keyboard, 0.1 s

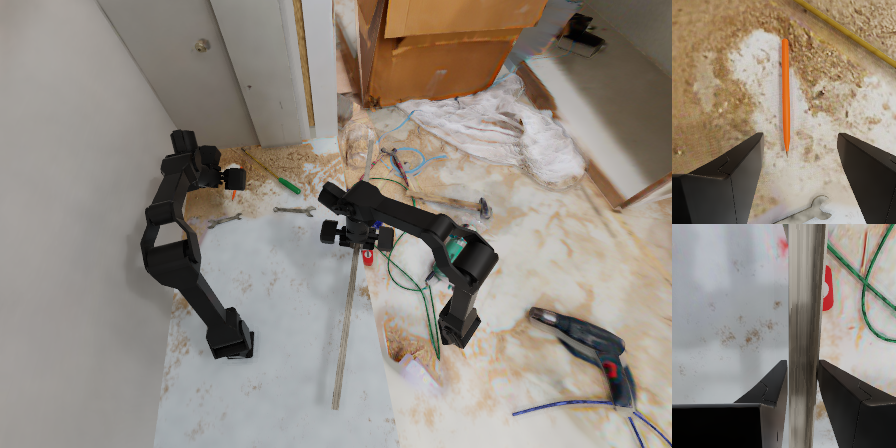R 41 785 332, 2 100 -2, 99 -2 -16, 16. L -359 759 543, 7 87 49, 99 -2 -10, 46. Camera 951, -2 89 46, 100 2 0

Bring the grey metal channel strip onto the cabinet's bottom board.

R> a15 f7 s12 q3 x16
